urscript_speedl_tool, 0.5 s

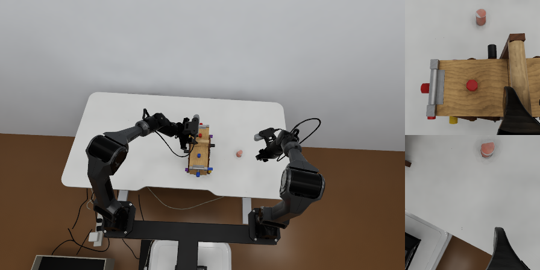R 302 977 410, -15 98 14, 91 8 40, 39. L -10 959 481, 59 81 1, -6 5 -100, 28. Camera 1200, 2 89 46, 100 -2 0

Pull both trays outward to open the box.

speedl(in_tool([0.184, -0.157, -0.063, -0.14, 0.15, 0.29]), a=5) # right
rq_move(45) # right
speedl(in_tool([0.006, 0.107, -0.021, 0.32, -0.49, 1.05]), a=5) # left
rq_move(183) # left
